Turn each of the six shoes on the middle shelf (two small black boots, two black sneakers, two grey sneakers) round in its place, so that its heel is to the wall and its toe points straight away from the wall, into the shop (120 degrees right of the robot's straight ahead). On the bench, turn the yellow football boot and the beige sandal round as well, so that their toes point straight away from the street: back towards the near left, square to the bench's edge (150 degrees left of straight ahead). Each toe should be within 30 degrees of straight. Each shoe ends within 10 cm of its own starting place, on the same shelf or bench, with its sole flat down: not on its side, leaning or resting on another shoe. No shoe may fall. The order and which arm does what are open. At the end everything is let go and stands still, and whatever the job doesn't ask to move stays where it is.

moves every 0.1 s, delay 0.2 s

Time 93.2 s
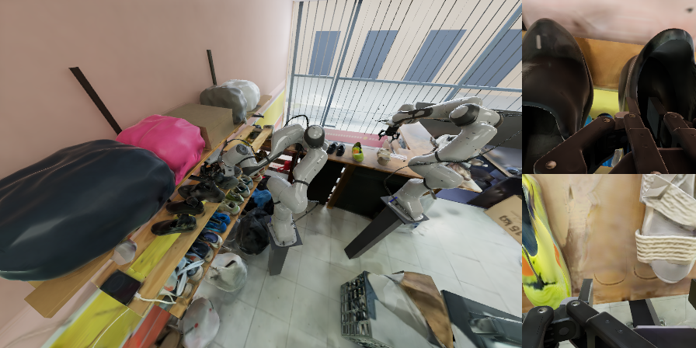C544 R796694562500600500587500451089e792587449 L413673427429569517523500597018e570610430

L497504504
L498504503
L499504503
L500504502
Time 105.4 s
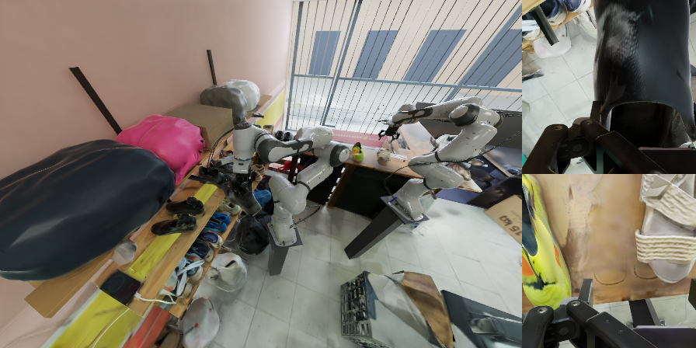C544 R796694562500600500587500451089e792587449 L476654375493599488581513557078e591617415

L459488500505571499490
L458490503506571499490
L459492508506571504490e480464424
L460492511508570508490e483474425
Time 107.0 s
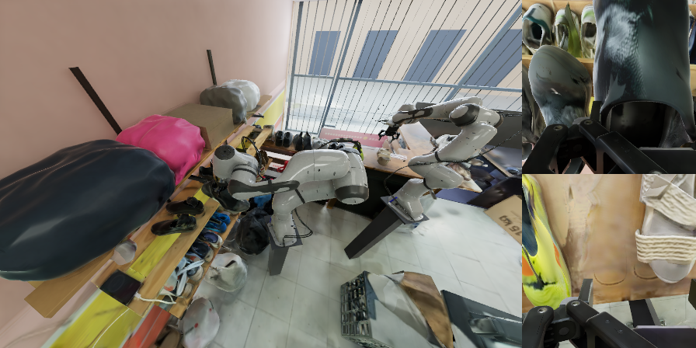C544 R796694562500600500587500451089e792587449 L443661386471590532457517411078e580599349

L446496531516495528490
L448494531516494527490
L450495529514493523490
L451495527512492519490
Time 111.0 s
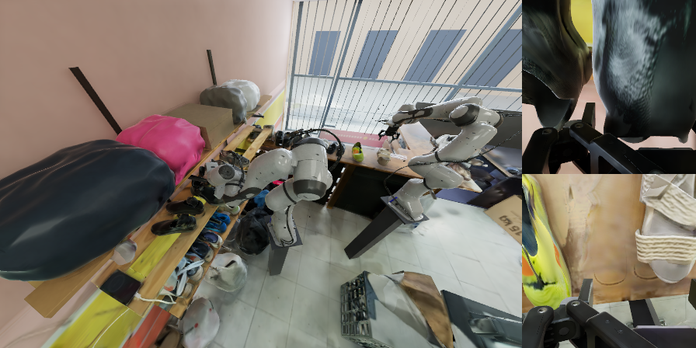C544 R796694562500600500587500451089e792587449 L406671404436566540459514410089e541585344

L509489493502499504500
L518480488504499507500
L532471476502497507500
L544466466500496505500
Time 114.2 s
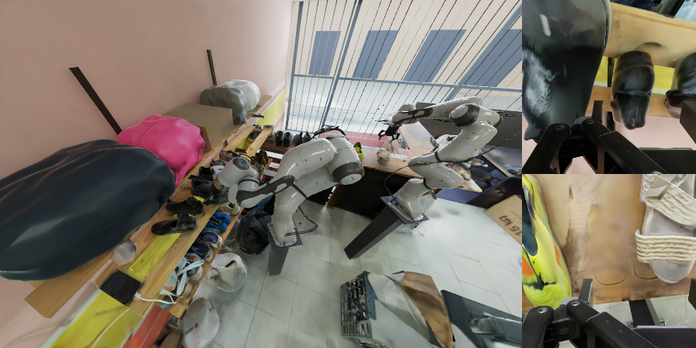C544 R796694562500600500587500451089e792587449 L423667374437577509486500401076e574590366

L434529502500495504500
L443531500501496503500
L450532498501496503500
L459532497500497502500
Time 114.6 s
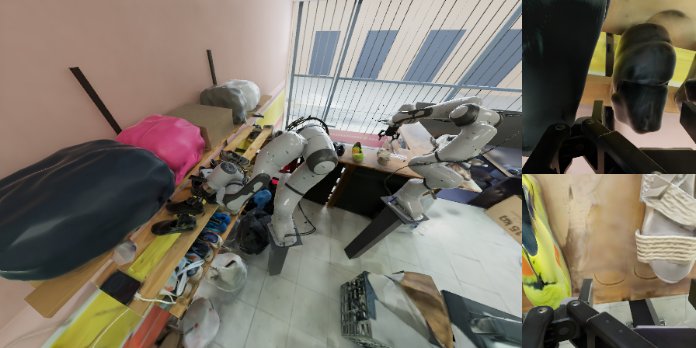C544 R796694562500600500587500451089e792587449 L405674376434575508488500401076e548580367

L465531496499498502500
L471530499
L475529501
L483519502497500501500
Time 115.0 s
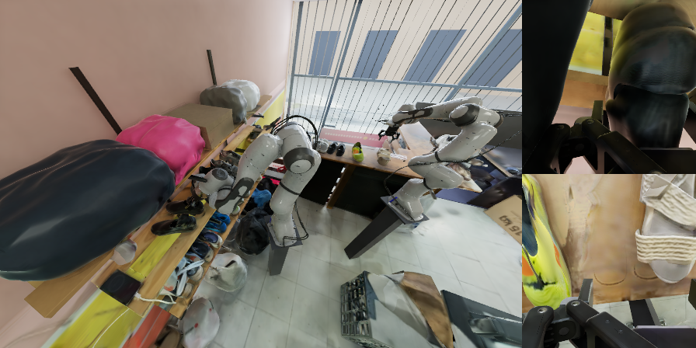C544 R796694562500600500587500451089e792587449 L394683376433574508491502400076e529578366

L489510501498499502500
L494503501
L498501500
hold
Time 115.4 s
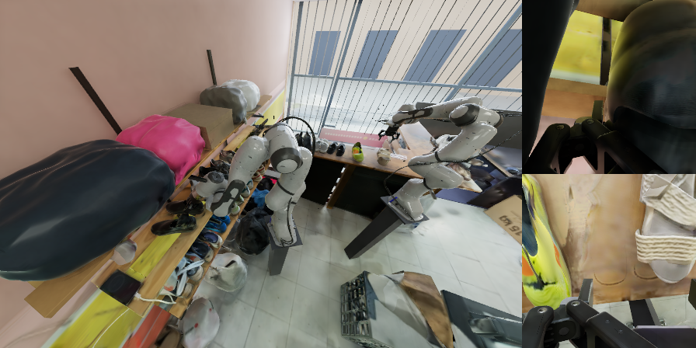C544 R796694562500600500587500451089e792587449 L390688376434575507491500400076e519579367

hold
hold
hold
L502501500
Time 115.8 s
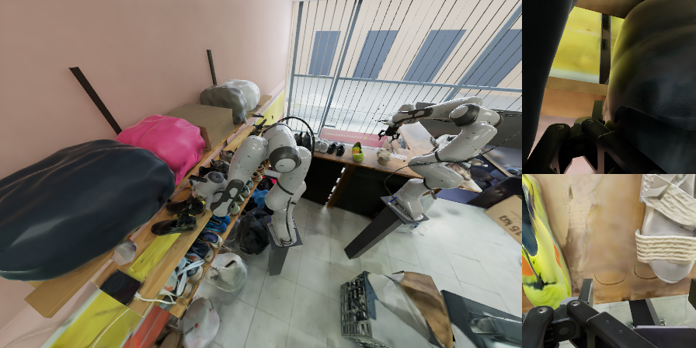C544 R796694562500600500587500451089e792587449 L389688376433574506491500400076e518579368

L502501500
L502501500
L502501499
L502501499
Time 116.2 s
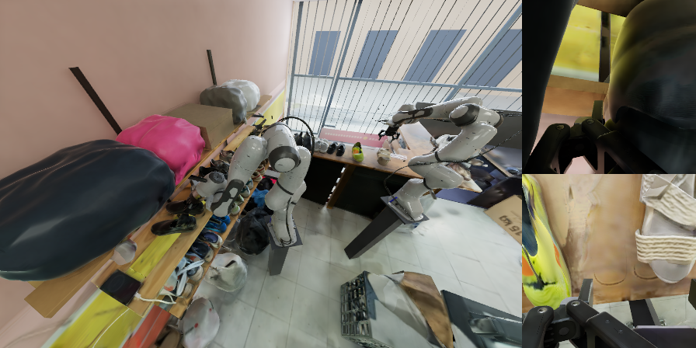C544 R796694562500600500587500451089e792587449 L389688376432573506492500400076e518579369

L502501500500501500460
L501500500500501500460
L501500501500501500460
L501499502500500499460
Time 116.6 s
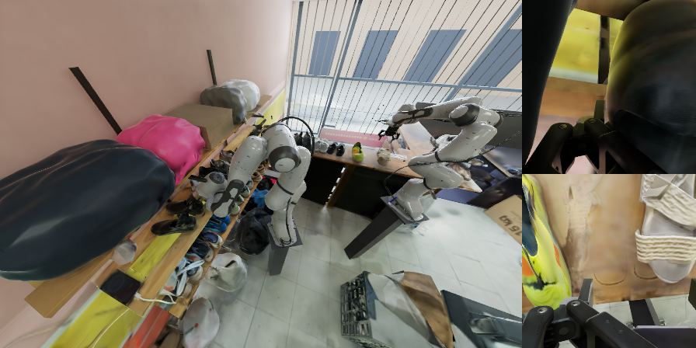C544 R796694562500600500587500451089e792587449 L389689376432573506492500400068e518579368

L501500502500500499460
L500500501500500499460
L500501500500500499460
hold
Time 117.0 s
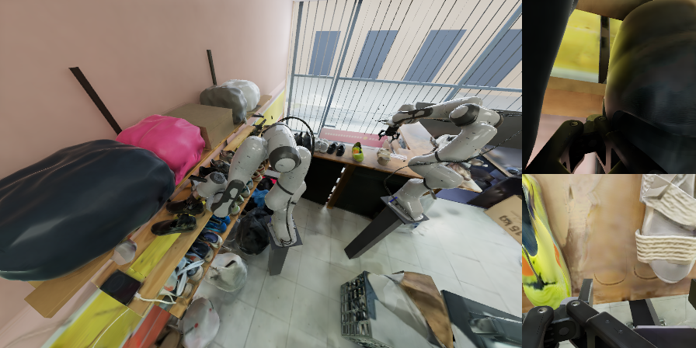C544 R796694562500600500587500451089e792587449 L389688376432573506491500400060e518579368

hold
hold
hold
hold
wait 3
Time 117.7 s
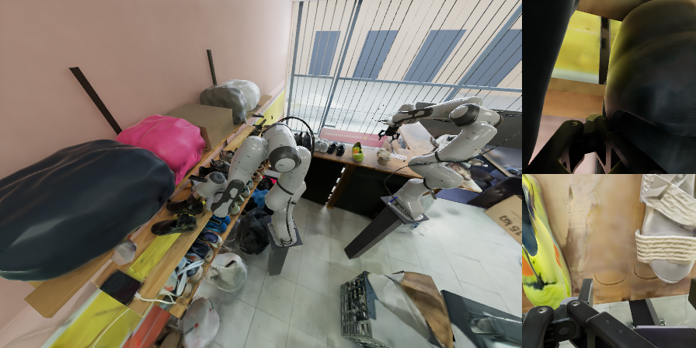C544 R796694562500600500587500451089e792587449 L389689376432573506491500400060e518579368

L515494497500501498490
L530489495500501496490
L549488488499504494490e562497485
L566489481499507494490e582500476
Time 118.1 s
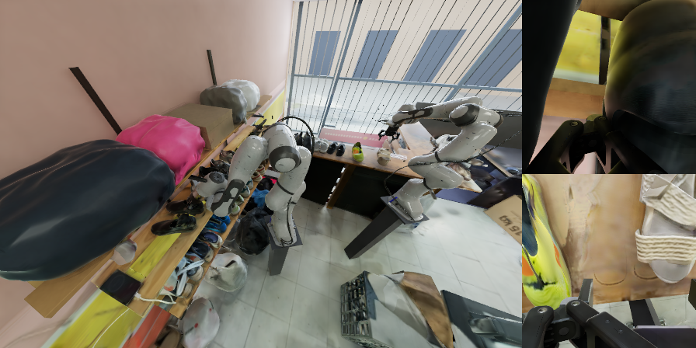C544 R796694562500600500587500451089e792587449 L390689376433574506492500400060e520579368

L579489474498511491490
L585489470498512489490
L587490471497513486490
L587491473496513483490
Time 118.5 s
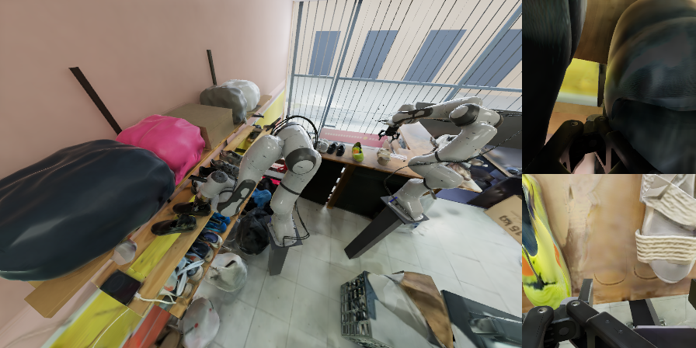C544 R796694562500600500587500451089e792587449 L404689371442581508487500401060e535579365

L585495474495513480490
L582499474493512478490
L581497472491510477490
L580493470489508476490
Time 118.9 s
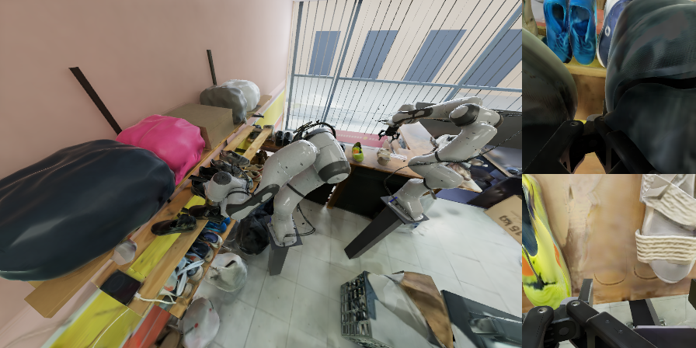C544 R796694562500600500587500451089e792587449 L428687364462592512475502403059e561585361

L579478468490500479490
L577464466491493482490
L555458474496472490490
L532457482499452497490
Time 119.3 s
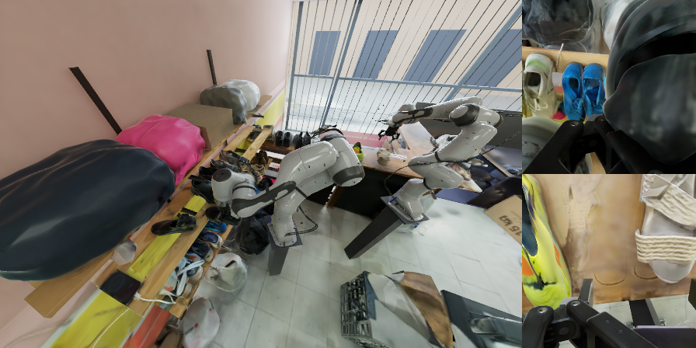C544 R796694562500600500587500451089e792587449 L453685358488599509468505405059e576592365

L511466493503438504490
L498474500507432507490
L491484502508429505490
L489491502508428503490
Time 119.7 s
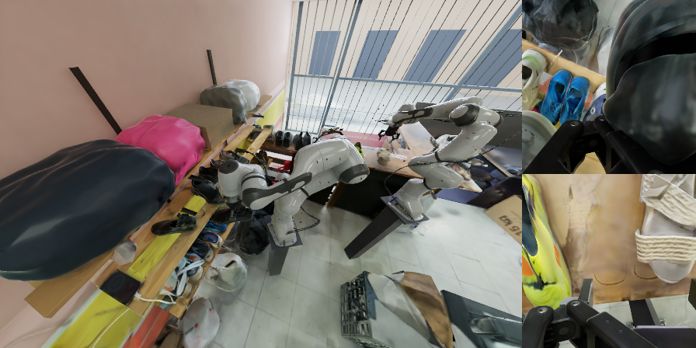C544 R796694562500600500587500451089e792587449 L465674355491599507511508401059e587599375

L485496500507427500490
L482499498506427498490
L480501495504427495490
L478502492503427492490
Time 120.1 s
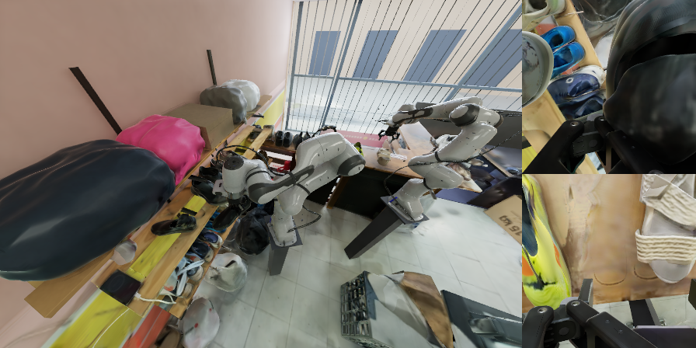C544 R796694562500600500587500451089e792587449 L464671358487599509572516432059e588600387

L475503488502426491490
L472502486502426491490
L471501484503426495490
L471500483504427498490
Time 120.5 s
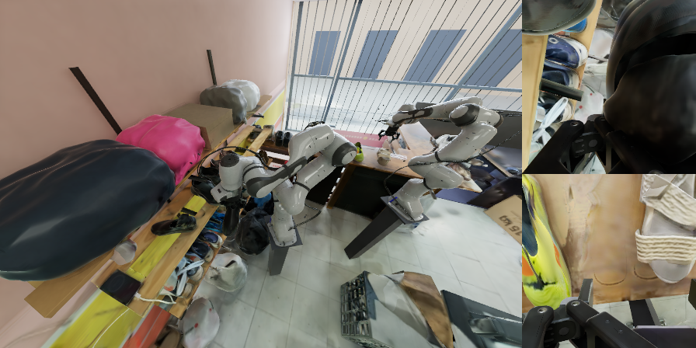C544 R796694562500600500587500451089e792587449 L462673360491599506600509497059e581597398

L470500482507427503490
L470500481510428508490
L454501488513438514490
L439505495514449519490
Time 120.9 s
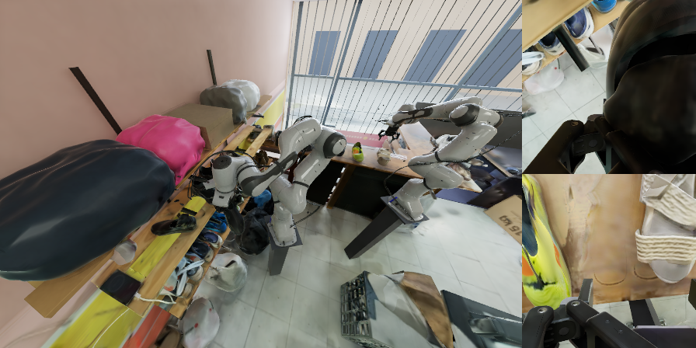C544 R796694562500600500587500451089e792587449 L457675360491599508577502564059e571592405

L429508503513466523490
L426511508511480524490
L427512510509488524490
L428512511508493524490
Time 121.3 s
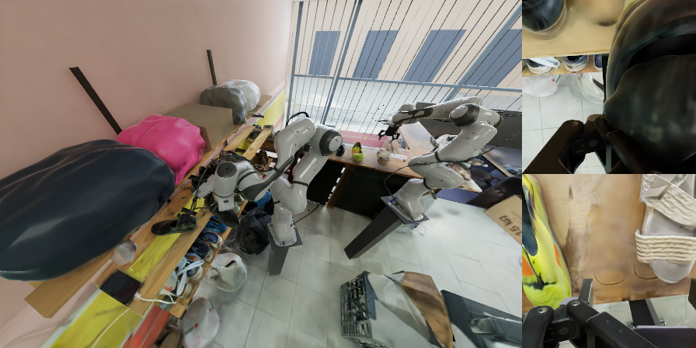C544 R796694562500600500587500451089e792587449 L441675362468593516541499591059e567590405

L431512508506495521490
L433512505505496519490e439472449
L435512504504497516490e431476456
L435513501502497515490
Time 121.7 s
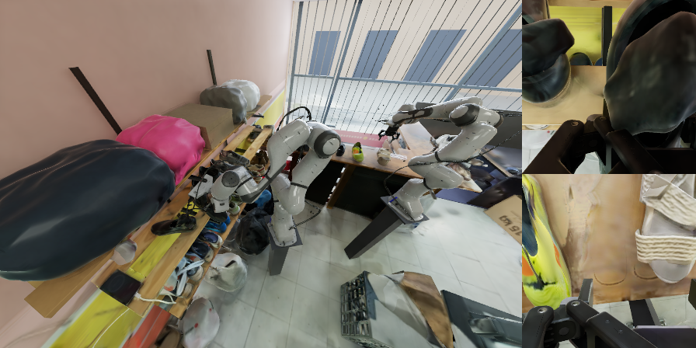C544 R796694562500600500587500451089e792587449 L422677370445580523536497593059e559584393

L436513498501497512490
L437515495499496511490
L439514495498496509490
L442514494498496507490
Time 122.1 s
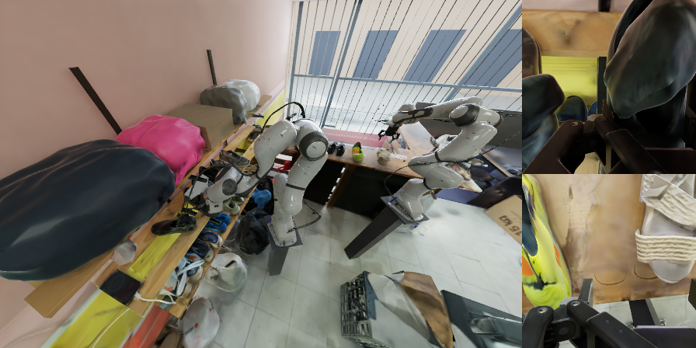C544 R796694562500600500587500451089e792587449 L407678377433568530537496593060e545579383

L455521488496496503490
L468526484495496500490
L480531481494496498490
L488533480494496496490
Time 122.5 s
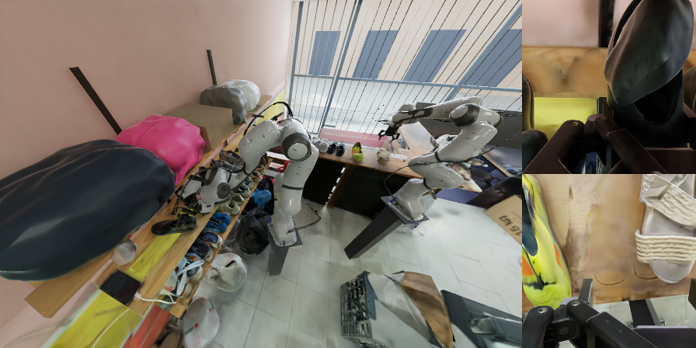C544 R796694562500600500587500451089e792587449 L393679382426559532537496593059e530578380

L493528479494496496490
L496523478494496496490
L498519478494496496490
L500518478494496496490
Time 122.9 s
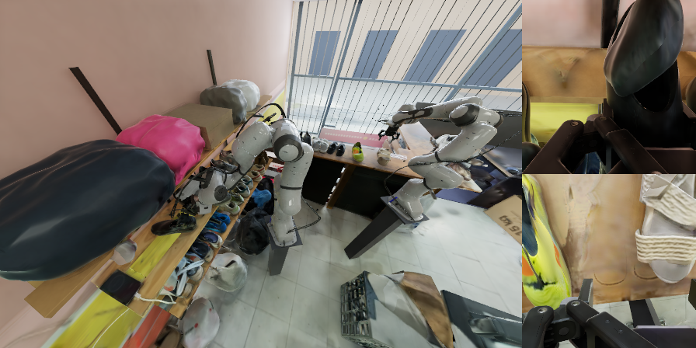C544 R796694562500600500587500451089e792587449 L389683383426559532537496593059e524578379

L500517478494496496490
L500517478494496496490
L500516478494497496490
L502515480494497497490
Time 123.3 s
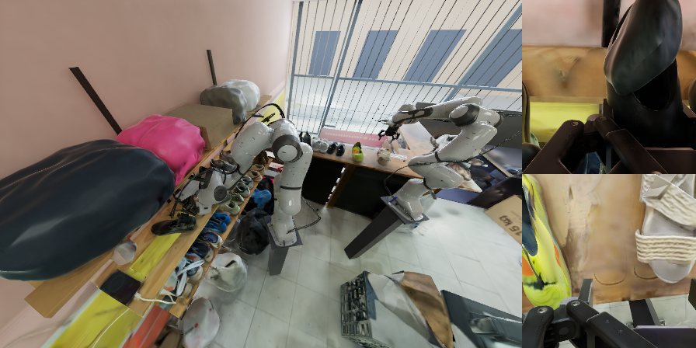C544 R796694562500600500587500451089e792587449 L389684382426559531536496593059e522578379

L503512484496498497490
L504509489497499498490
L504505494
L504502498
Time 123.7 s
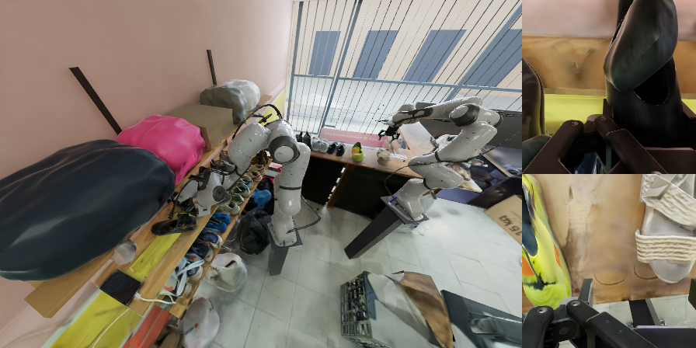C544 R796694562500600500587500451089e792587449 L388687378427562527534499594059e519579379

L504499501
L503498502
L503498502
L503498502
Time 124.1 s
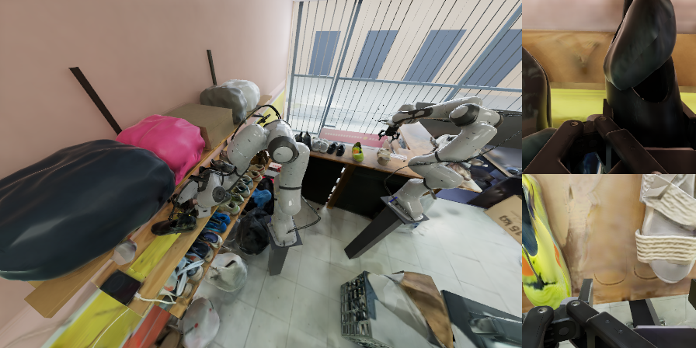C544 R796694562500600500587500451089e792587449 L388689377427563526534500594060e519579378

L503498503
L503498503
L503498503
L503498503
L503498503
L502498503501500500516
L502498503501500500516
L501498503502500500516
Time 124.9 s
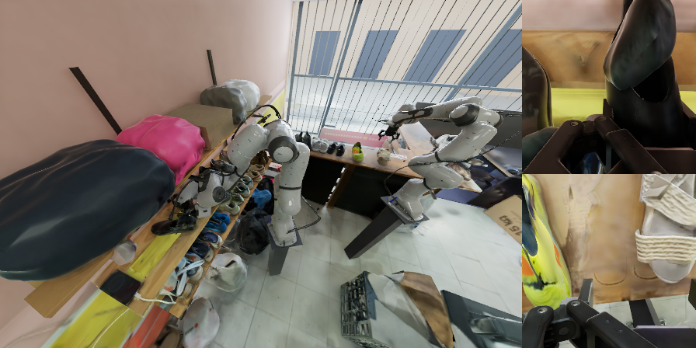C544 R796694562500600500587500451089e792587449 L389689376427563526534501594060e519579378

L499497503502500500511
L497495503
L495494503
L495495503
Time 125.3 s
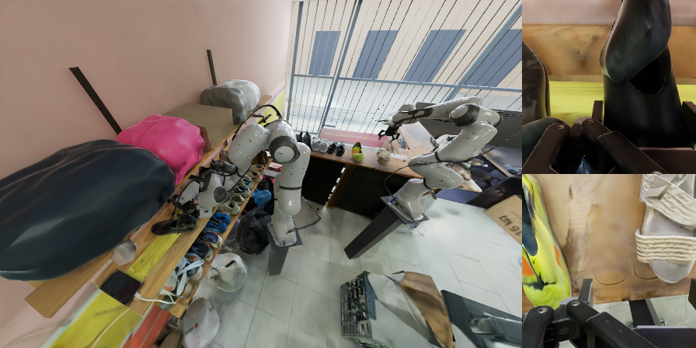C544 R796694562500600500587500451089e792587449 L390689376428564526534501594076e520579378

L495496503
L496498502
L496499501
L497500501
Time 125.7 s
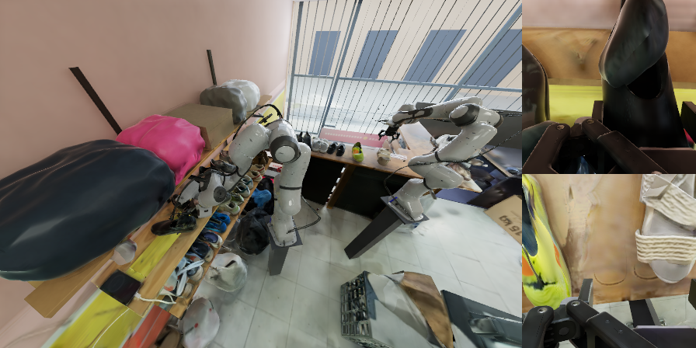C544 R796694562500600500587500451089e792587449 L390688377427563526534500594076e520579379

L497500500
L506494497
L515487494
L529476489500499501500
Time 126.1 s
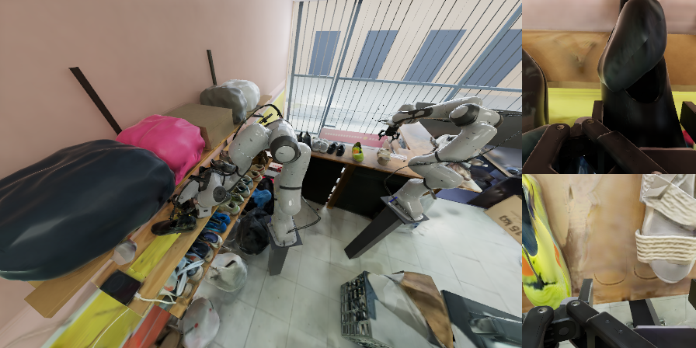C544 R796694562500600500587500451089e792587449 L389688377427563527534500594076e521578379

L543467484
L555460477502498504500
L564457473505497506500
L568461462509492509500
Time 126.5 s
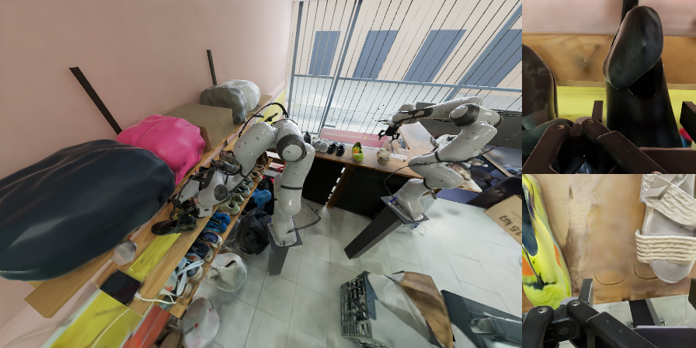C544 R796694562500600500587500451089e792587449 L393682374427563526534500594076e529578379

L570466454513488511500
L560473443512484511500
L549478436511483509500
L532484442506485501500
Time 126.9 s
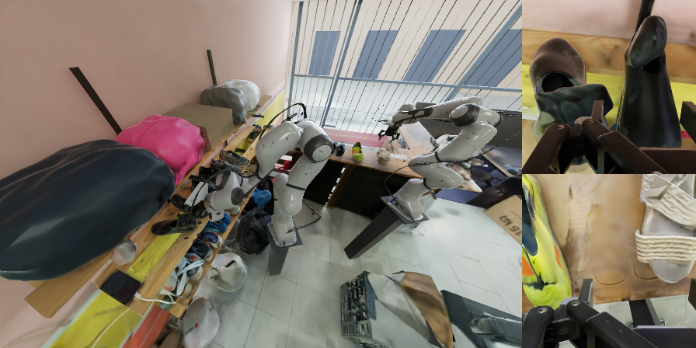C544 R796694562500600500587500451089e792587449 L409670361420556523525495597076e551580381

L518489449503488493500
L508495465500493484500
L503498475499496479500
L500499481499497476500
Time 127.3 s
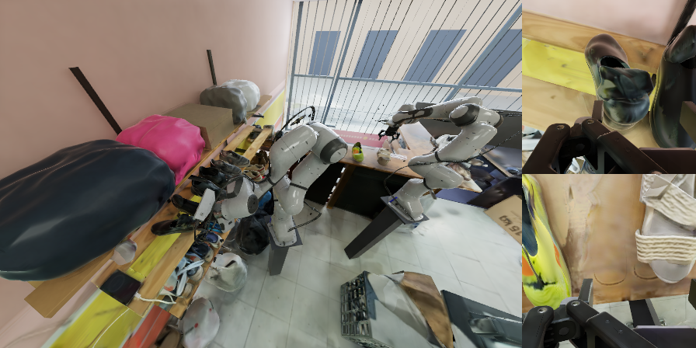C544 R796694562500600500587500451089e792587449 L419665344417554515510489599076e562583385

L499501484499498474500
L497504487500498481500
L496505490500498488500
L495506494501499494500
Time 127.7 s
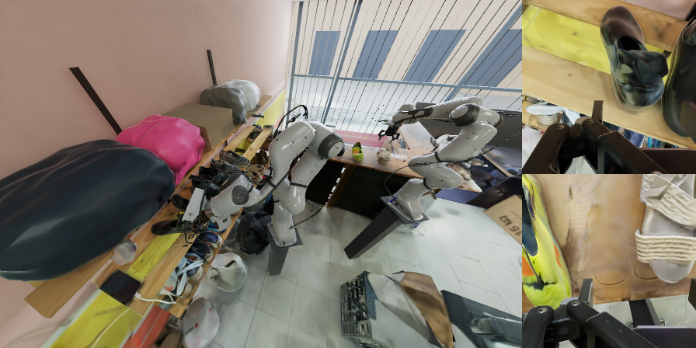C544 R796694562500600500587500451089e792587449 L420664339431572512506490599076e559583390

L496505498501500497500
L497503499
L497502499
L497501498
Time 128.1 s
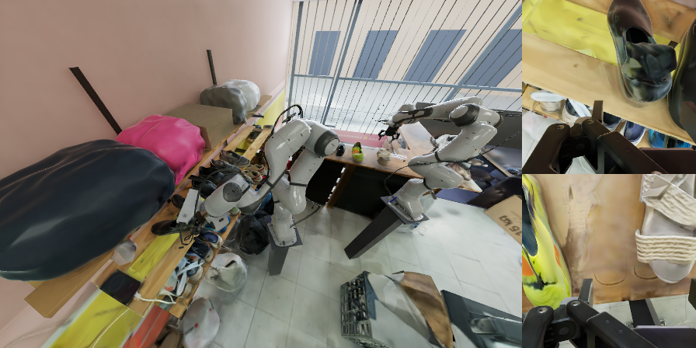C544 R796694562500600500587500451089e792587449 L420665337436576511504489599076e555582391

L498500498
hold
hold
hold
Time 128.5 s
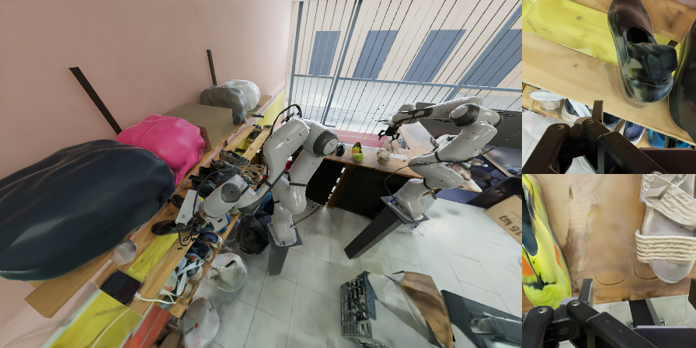C544 R796694562500600500587500451089e792587449 L419665337437577511504488599076e554582391

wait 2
Le503500499
L502497499e507501494
L503493497499500499500e513502487
L504489495e521503477
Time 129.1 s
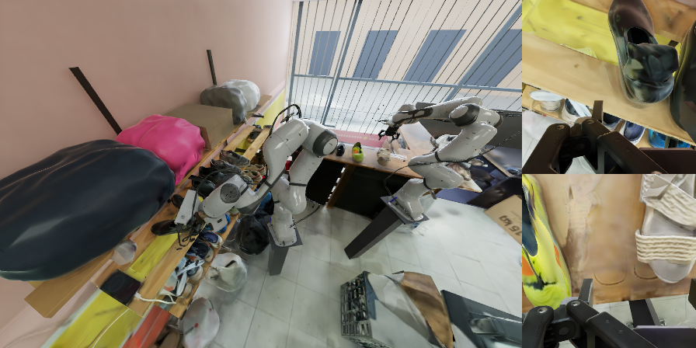C544 R796694562500600500587500451089e792587449 L419665336437577511504489599076e554581391

L504485494e528505467
L503485494500499502500e532507459
L501488494e532509452
L499493497e530511447
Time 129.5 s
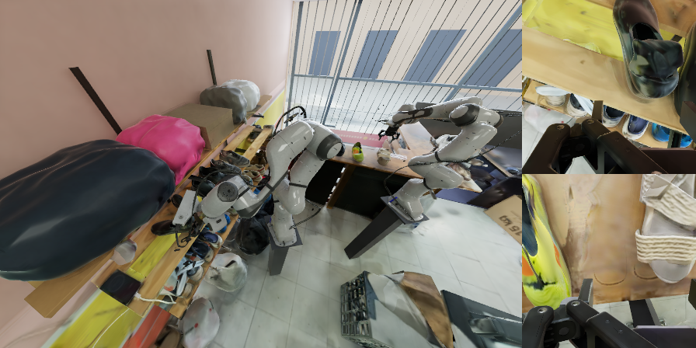C544 R796694562500600500587500451089e792587449 L421663334440579510504490599076e557582385

L496499500502500503500e526513444
L495504504503500503500e521514445
L494507507503501503500e516514449
L493508510504501503500e512513457
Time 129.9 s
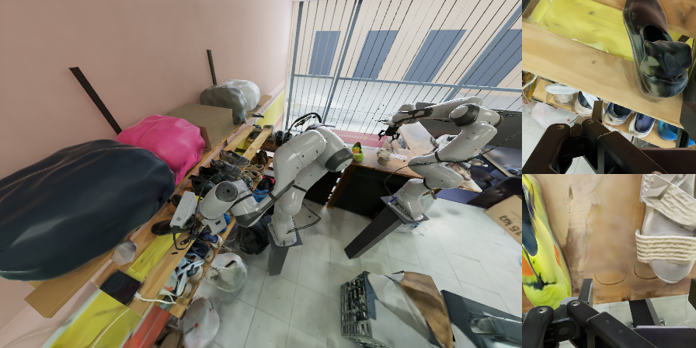C544 R796694562500600500587500451089e792587449 L421662330440580508503492600076e563584372

L494506511504501503500e510511467
L496503512503501503500e508509478
L497501511503501503500
L497499510502501504500
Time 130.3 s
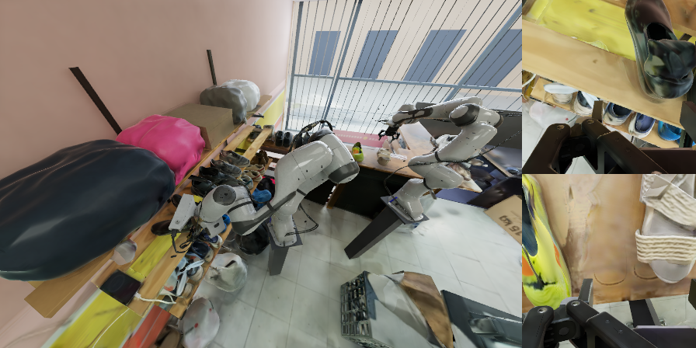C544 R796694562500600500587500451089e792587449 L420664329441580509503491600076e565586362

L498499510502501504500
L498500509502501503500
L499500509502501503500
L500500506
